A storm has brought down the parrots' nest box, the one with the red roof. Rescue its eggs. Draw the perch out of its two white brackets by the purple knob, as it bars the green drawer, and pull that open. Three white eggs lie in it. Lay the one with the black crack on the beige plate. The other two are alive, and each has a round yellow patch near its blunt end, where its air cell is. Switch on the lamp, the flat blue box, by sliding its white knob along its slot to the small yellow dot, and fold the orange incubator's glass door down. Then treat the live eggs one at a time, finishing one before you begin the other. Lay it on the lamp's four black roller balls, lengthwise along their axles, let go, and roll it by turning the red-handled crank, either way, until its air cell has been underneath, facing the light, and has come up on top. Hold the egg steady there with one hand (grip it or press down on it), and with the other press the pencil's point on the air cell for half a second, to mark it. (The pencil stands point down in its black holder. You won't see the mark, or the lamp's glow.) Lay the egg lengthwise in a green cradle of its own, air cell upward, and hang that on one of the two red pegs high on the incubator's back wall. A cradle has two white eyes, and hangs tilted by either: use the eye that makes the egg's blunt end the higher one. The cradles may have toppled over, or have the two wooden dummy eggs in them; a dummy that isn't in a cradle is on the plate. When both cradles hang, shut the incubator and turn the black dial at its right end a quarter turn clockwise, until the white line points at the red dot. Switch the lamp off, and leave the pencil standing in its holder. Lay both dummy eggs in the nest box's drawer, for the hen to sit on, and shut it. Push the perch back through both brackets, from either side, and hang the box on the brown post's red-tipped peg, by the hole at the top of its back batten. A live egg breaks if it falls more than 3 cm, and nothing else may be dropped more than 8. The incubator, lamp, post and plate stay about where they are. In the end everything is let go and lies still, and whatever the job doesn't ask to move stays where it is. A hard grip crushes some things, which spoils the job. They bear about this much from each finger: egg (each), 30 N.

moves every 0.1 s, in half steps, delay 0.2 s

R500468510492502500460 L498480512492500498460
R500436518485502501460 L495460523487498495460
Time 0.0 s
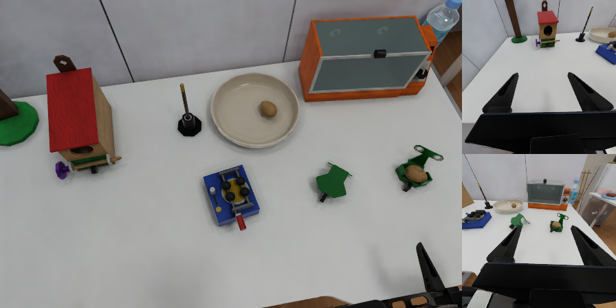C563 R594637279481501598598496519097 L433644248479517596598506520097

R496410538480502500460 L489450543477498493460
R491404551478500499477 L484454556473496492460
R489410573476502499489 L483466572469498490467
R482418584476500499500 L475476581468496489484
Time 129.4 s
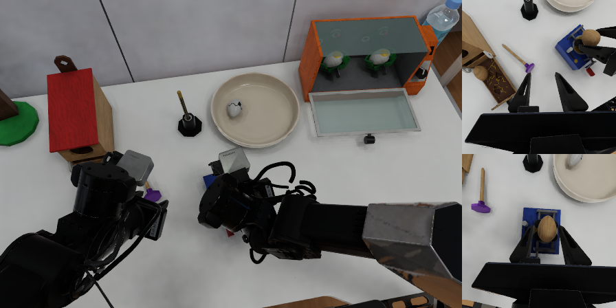C563 R505653309477572566593495538050 L469641297521579558594500467048

hold
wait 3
R506466489
R515430479498502500500
R549410500491506502494
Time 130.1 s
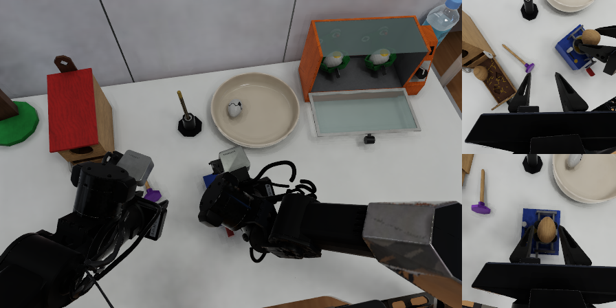C563 R506653309479573565593494537050 L469641297521579558594500467048

R580410527487510505494
R614436550482516500493 L521498515492488498500
R623454558480516498500 L543496529484476499500
R627474559478518497500 L569498541484474499500
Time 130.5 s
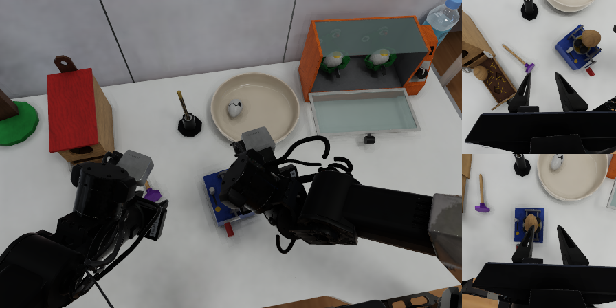C563 R517640310481578560594497534044 L468641297519579558595499470048

R629484557478520497500 L579506541482470500500
R631498558478520497500 L585512532485468503500
R629508557478518497500 L590514529489470506500
R629520557478520496500 L592518517492472507500
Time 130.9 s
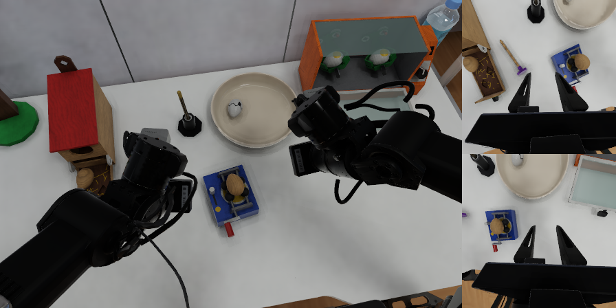C563 R541636320488587547597499526041 L478639304507584554600495496048

R627528555478520496500 L594520511498472508500
R618544551478518496500 L594524499502474509500
R611554548480518496500 L591526492505476507500
R584554536484514497500 L574526489505484507500
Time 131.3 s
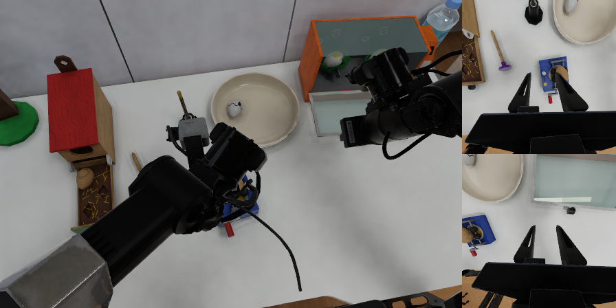C563 R565640331494594535599500516041 L493639307491585553598497522048

R562548525488510498500 L557524489505490505500
R530528512494506499500 L534516493
R512510502 L517510495
L506504499
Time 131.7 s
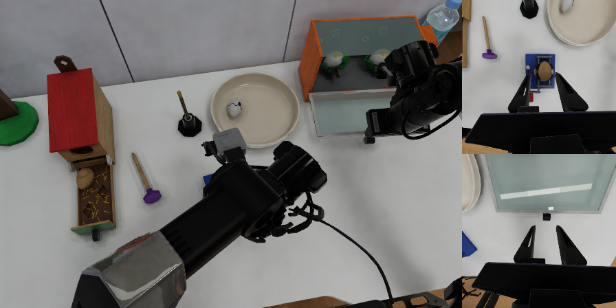C563 R580649337498597526600499509041 L505642306481582554594499535048

hold
hold
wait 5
R496528507 L499524506500496502495
R491558512 L495550513500490502495
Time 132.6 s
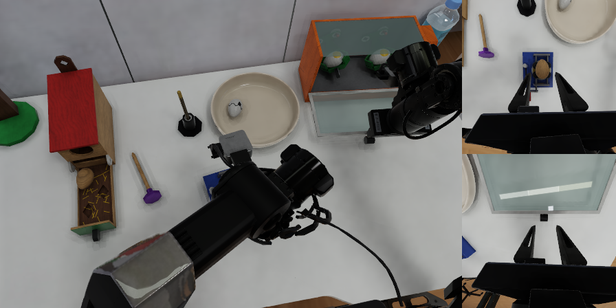C563 R581650337499597525600499508041 L506643305481582554594499534048

R496564509 L493560515498492502500
R499558504494498499500 L492558511495496503500
R500530502 L490534508
R500512500 L493514503
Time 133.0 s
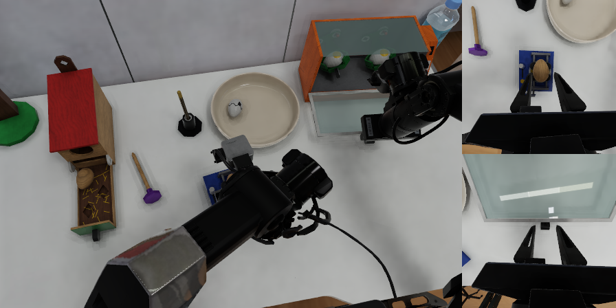C563 R581658340499597526600500507041 L507650307480582554593499537044

R500502502500498500494 L496504501500500500494
R500500500500500500494 L496504501500500500494
R500500500500500500488 L494502499498500502488
R500500500500500500488 L496502499498500502488
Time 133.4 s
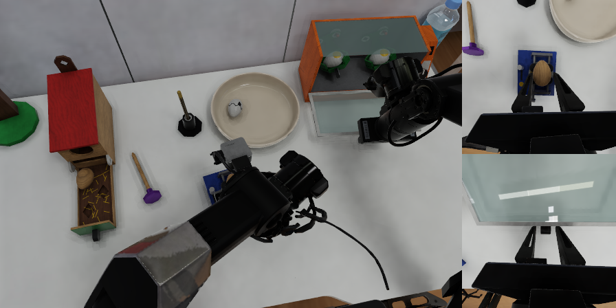C563 R581661340499597525600499508037 L506653308479582554592499538040

R500500500500500500488 L498502502500500500491
R500500500500500500488 L500500502500500498493
R500500500500500500488 L498500500500500500494
R500500500500500500492 L498500500500500500494
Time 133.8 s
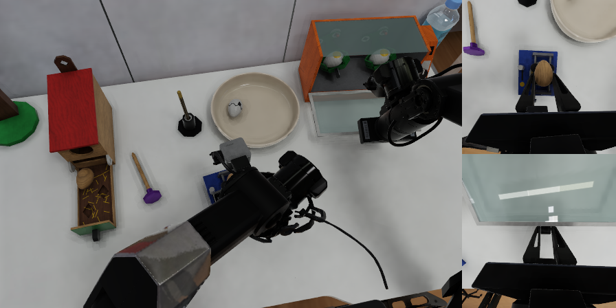C563 R580661340498597525600500508020 L506653308478582553592500538033

R500500500500500500494 L500500500500500500504
R500500500500500500494
R500500500500500500504
hold
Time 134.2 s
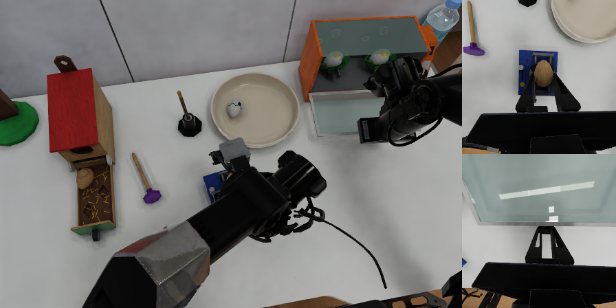C563 R580661340498597525600500508018 L506653308478582553592500538033

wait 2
R500470502512500500500 L504472491
R499440504522500503500 L508444483
R499416514532500503500 L493442482
R497410522534500503500 L479458483
R498418530532500503500 L454480484500504500500
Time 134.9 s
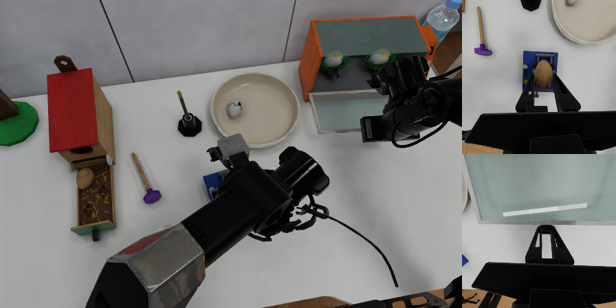C563 R580656340498595532600500508018 L505647306478582553592500539033

R498420538532500503500 L443490488
R498424551534500503500 L429496489500502498500
R498426561536500503500 L423498488
R494436568536500503500 L409498485502502498500
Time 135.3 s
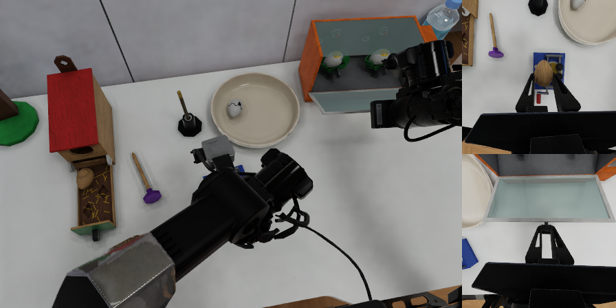C563 R580642345496587549600500508018 L497645304479582553593501536033

R493444572534500503500 L403498486502504498500
R494458576532500503500 L389500483502502498500
R494466578532500503500 L379500481502502498500
R493478574528500504500 L370502479503502496500
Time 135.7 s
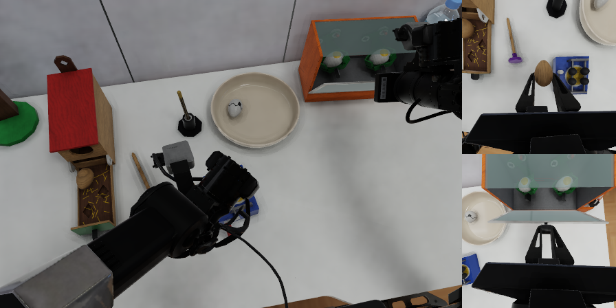C563 R579630357495573568600500508018 L481647302481582553595502532033

R494488568522500503500 L365502480505502497500
R497494542512500500500 L363504480504500499500
R499498516 L364504478504500499500
R499500504502500500519 L381516483502500498500
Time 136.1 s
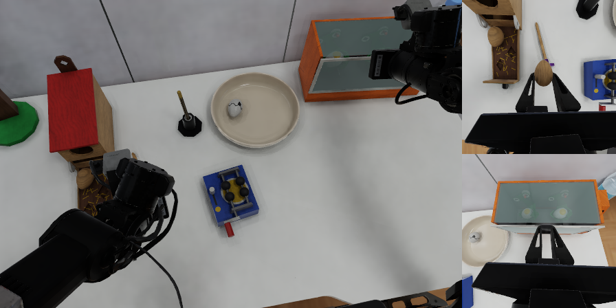C563 R578626371494560580600500508018 L454650299484582554597502526033

R499500504502500500519 L396524491
R500500502500500500512 L436538501
L470550506
L494556509
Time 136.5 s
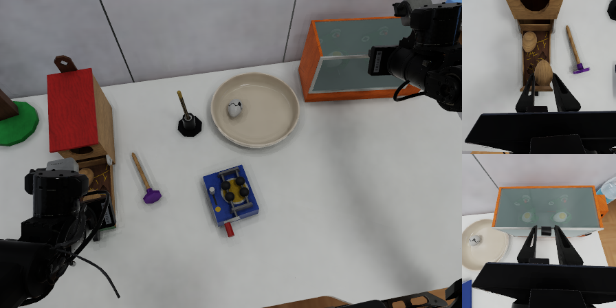C563 R578625371494558581600500508035 L436652297485581556597500525033

L496558509
L499538506
L498520498
L500508498498502500514
